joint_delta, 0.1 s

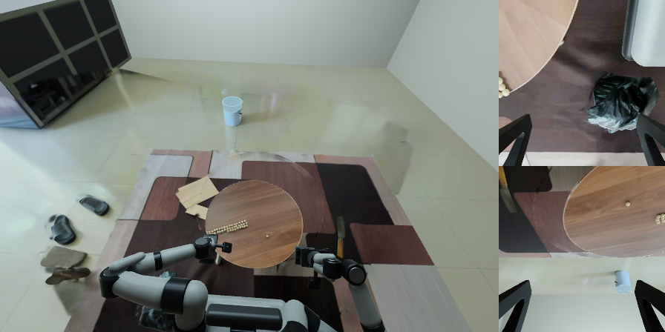R joints 49 77 111 -141 19 -68 -90, 278 -256 335, 57 -2 -82, 1 100 -2, 89. L joints -55 74 -74 -142 -7 58 -57, 315 185 154, 5 1 -100, -100 0 -5, 89. Camera -82 5 1218, 69 1 -72, 6 -100 4

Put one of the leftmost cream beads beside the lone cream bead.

L506482511521503502496460
